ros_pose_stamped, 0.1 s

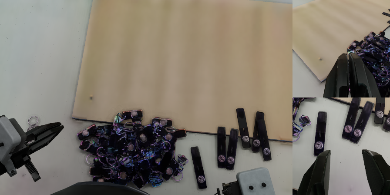R 169 -180 91, 60 21 -77, 34 -94 1, 34. L 216 166 149, 68 -65 -33, -69 -72 2, 2. Camera 108 -15 695, 33 5 -94, 15 -99 0
right_pose: {position: {x: 0.1690, y: -0.1796, z: 0.0905}, orientation: {x: -0.926, y: -0.165, z: -0.336, w: 0.056}}
right_gripper: {position: 0.0340}
left_pose: {position: {x: 0.2157, y: 0.1664, z: 0.1494}, orientation: {x: 0.760, y: -0.299, z: 0.533, w: 0.221}}
left_gripper: {position: 0.0018}

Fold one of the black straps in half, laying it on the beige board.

right_pose: {position: {x: 0.1659, y: -0.1674, z: 0.0776}, orientation: {x: -0.933, y: -0.153, z: -0.320, w: 0.053}}
left_pose: {position: {x: 0.2230, y: 0.1530, z: 0.1465}, orientation: {x: 0.756, y: -0.316, z: 0.525, w: 0.231}}
left_gripper: {position: 0.0014}
